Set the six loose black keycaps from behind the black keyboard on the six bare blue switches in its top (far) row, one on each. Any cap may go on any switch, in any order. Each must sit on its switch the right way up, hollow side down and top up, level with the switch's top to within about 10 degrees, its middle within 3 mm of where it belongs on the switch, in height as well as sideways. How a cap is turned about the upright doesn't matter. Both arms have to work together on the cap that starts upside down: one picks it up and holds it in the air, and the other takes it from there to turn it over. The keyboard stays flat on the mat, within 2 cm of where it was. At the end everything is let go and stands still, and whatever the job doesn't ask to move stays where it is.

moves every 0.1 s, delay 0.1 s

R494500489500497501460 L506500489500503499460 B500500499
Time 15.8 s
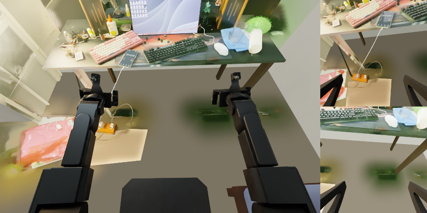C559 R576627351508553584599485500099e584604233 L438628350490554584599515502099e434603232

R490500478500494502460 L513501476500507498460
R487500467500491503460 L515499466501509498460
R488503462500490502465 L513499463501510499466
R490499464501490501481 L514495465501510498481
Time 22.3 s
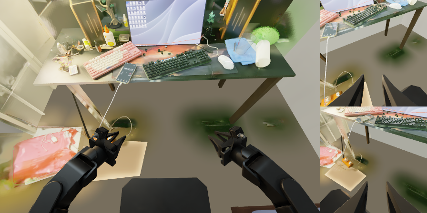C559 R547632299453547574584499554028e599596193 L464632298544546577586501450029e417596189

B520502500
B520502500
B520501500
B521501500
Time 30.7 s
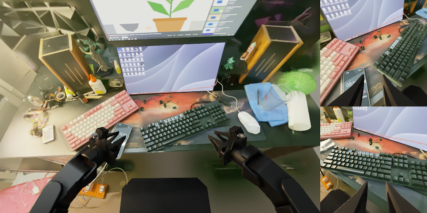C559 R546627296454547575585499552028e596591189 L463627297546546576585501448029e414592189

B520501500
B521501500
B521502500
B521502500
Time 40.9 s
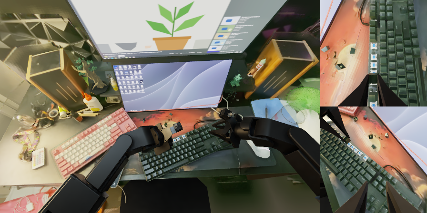C560 R546635299439572532545498589028e615589220 L508650295553580526537506407014e427609228

R505503508498496496500 L502510500
R504504506498496497500 L501510501
R503504504498496498500 L501509502
R505503507498496497500 L501509503
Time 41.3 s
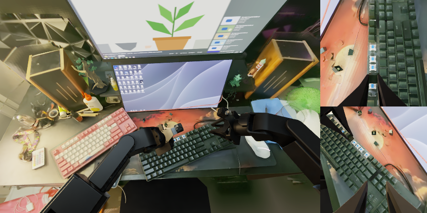C560 R546636301440576525538500592028e616588226 L509653295554580526537506407014e428609228

R505502506498497497500 L501508502
R503502506 L500506501
R502502502 L499503501
R502502501 L499502501
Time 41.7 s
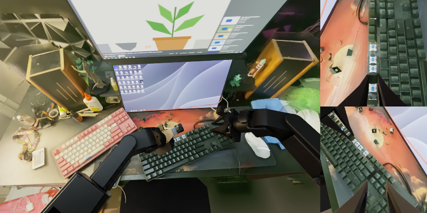C560 R547637302441577522535500594028e617587229 L509654295554580526537505407014e429609229

R502502502 L499501502
R502502502 L499502501
R502501502
R501499502
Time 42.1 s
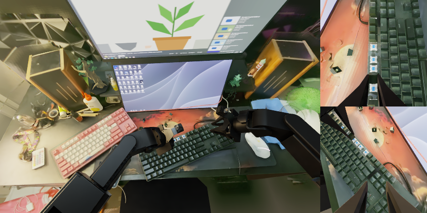C560 R547637302441578522535500594028e617587230 L509655296554580526537506407013e429609229

hold
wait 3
L502501501
L503503503
L505504503501500500500
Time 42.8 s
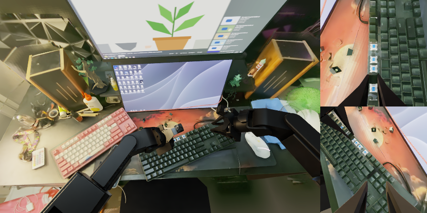C560 R548637302441578522535500594028e617587230 L509655296553580526537506407013e429609229

L505504504
L504504501
L504504502
L503505502
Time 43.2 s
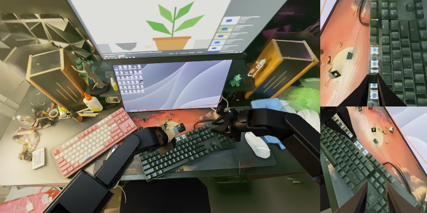C560 R548637302441578522535500594028e617587230 L511657297553580527537507407013e431609230

L503504501
L502504501
L501505501
L501504501
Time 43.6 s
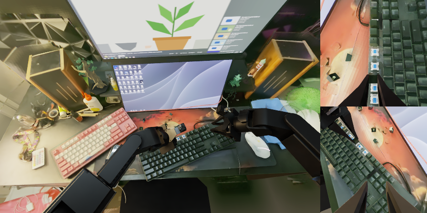C560 R548637302441578522535500594028e617587230 L512658298554580527537507407013e432609231

L500502500
hold
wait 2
L500500500501500499505
L500500501501500499505
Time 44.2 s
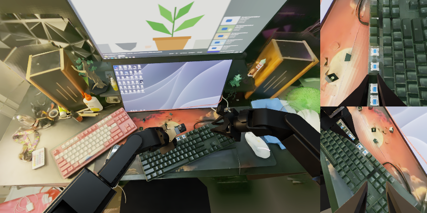C560 R548637302441578522535500594028e617587230 L512659298554580527537507407014e432610231

hold
hold
hold
hold
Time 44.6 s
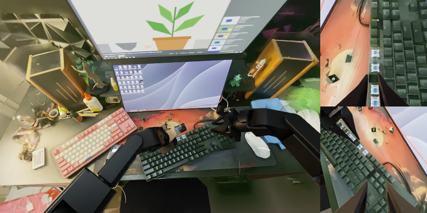C560 R548637302441578522535500594028e617587230 L513659298554579528537507407016e432610231

L499500499
L499499499
L499496500
L499494500
L500492500
L501488501
R492504502 L501484502
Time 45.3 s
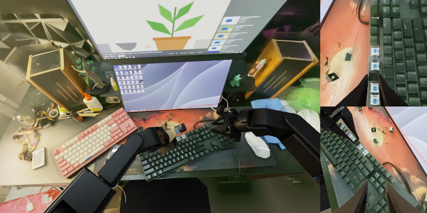C560 R548637302441578522535500594028e616587230 L512658298553581527537506407016e432610231

R483508505 L501482501
R471511508 L497478503499499497500
R459513510 L493475506497497495500
R456514510 L488475509498496495500
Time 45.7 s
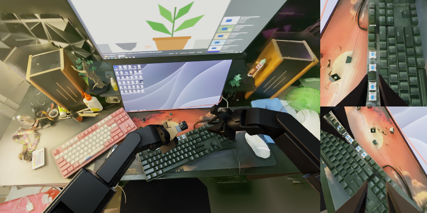C560 R542640304442579522535500594028e613589233 L513653297555580524537502407016e432609231

R471509506 L490483507500497497500
R472509506 L485484508498496497513
R469512509 L481482508494495494513
R456513510 L476479513495494494507
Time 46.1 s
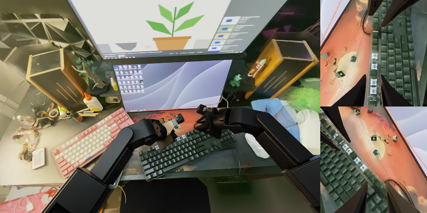C560 R533644308443579522535500594028e605595237 L511646299560577521541493409025e431609231

R466508506 L481486509498495497500
R470510505 L482483510498495496500
R469514509 L481478509494494493500
R459514509 L475478513495493494500
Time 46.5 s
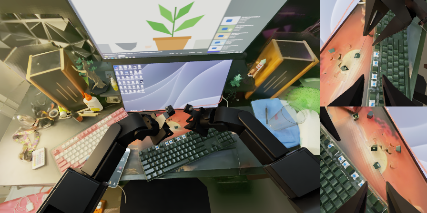C560 R523649311443579522535499594028e597599241 L506640300565574518545481413028e428609230

R463517507 L473475514494493493500
R471522506 L472470515492492491500
R481518502 L477478515496494495500
R484512500 L477478514496494495500
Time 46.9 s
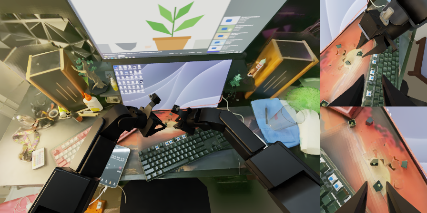C560 R512656314442579522535500594028e588602247 L498631304572567515549464421028e425608230

R486507502 L477475511493493493500
R487505502 L476479513497493496500
R487501500 L480480511498495495500e478491506
R489500499 L484481508496496495500e477490507
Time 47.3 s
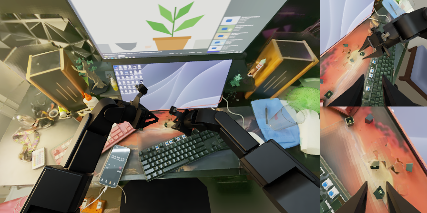C560 R511659315442579521535500594028e586602248 L492624307578561515552451430028e422607230

R490499500 L482486507498498499500
R490499500 L490485504499498497500
R489498500 L492487504499498497500
R489498499 L491489504500498498500e482491505
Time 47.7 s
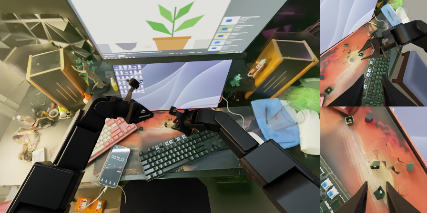C560 R510660315442579521535501594028e586602248 L488620309581558513551444435028e416604232

R492498500 L490490505500498499500e478489507
R497499500 L489492501500500501500
L494490502499499499500
L496489502499499498500
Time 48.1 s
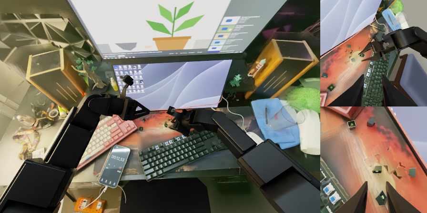C560 R508659314441578521535501594028e585603248 L484618310581556515552441439028e412601234

L495490503e487492504
L496492502e487493504
L495496499
L499495499
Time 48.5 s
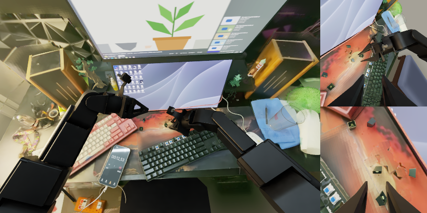C560 R508659314441578521535501594028e585603248 L483616311582555515552439440028e409600235

L500495499
L500495499
L499497500
L499498500
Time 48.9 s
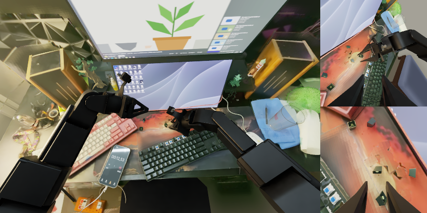C560 R508659314441578521535501594028e584603248 L484615311582555515552440439028e409600235

L498499500
hold
hold
hold
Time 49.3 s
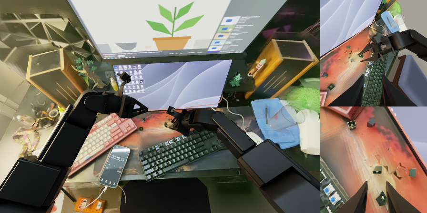C560 R508659314441578521535501594028e584603248 L483615311582555515552440439028e409600234

hold
R498503501500500500509
R496505502500500500509
R495506502500499500505
R496508502
R499507501
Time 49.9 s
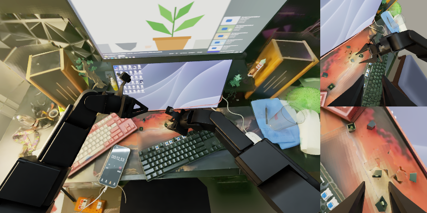C560 R506660315440577522534500594036e583603249 L483615311582555515552440439028e409600235

R498507500
R497508501
R496508501
R496508501
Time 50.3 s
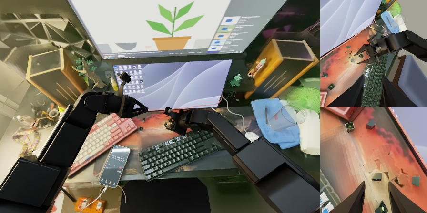C560 R505662316440577521534500594036e582603251 L483615311582555515552440439028e409600235

R497509501
R497509501
R498507501
R500505500
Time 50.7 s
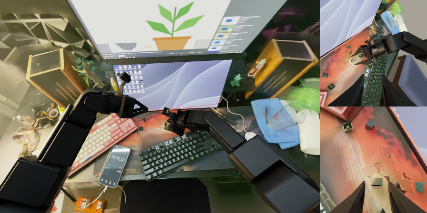C560 R503664317440577521534500594036e580603252 L483615311582555515552440439028e409600235

R501503499
R501502499
R501502499
R501502499
R501502499
R501502500
hold
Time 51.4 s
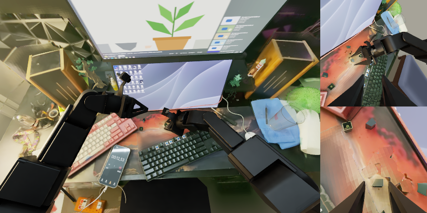C560 R503665316441578521534500594036e579603252 L483615311582555515552440439028e409600235

hold
hold
hold
R500500500500500500478
R500500500500500500478
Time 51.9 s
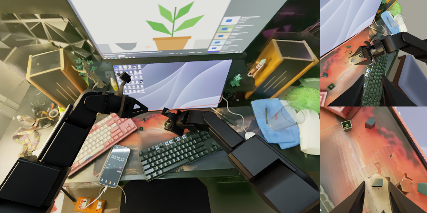C560 R503665316441578521534500594031e579603253 L483615311582555515552440439028e409600235

R500500500500500500488
hold
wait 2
R501495500 L504504501
R502490499 L509507501
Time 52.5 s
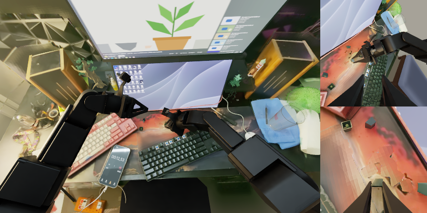C560 R503665316441578521534500594016e580603253 L483615311582555515552440439028e409600235

R503482499502501503500 L517513502
R503474499505502506500 L524518502
R507476498508505510500 L528521502
R509485491509506513500 L526521501
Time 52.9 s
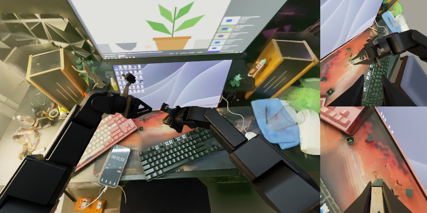C560 R500656319436572526535497594016e581603251 L488618312582555517552442438028e411601236

R508492486508506512500 L518517501
R507490489509507512500 L514513501
R506486492510507513500 L509509500
R507487491509506513500 L507506499
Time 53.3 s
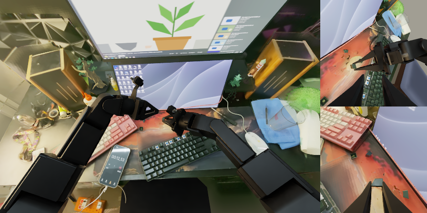C560 R500649317425553541544492590016e584605241 L492622313582555516552441438028e415602237

R508489491509506513500 L507505499
R509489492509507512500 L507505499
R508490491509507512500 L507505499
R505489491509507513500 L507505499
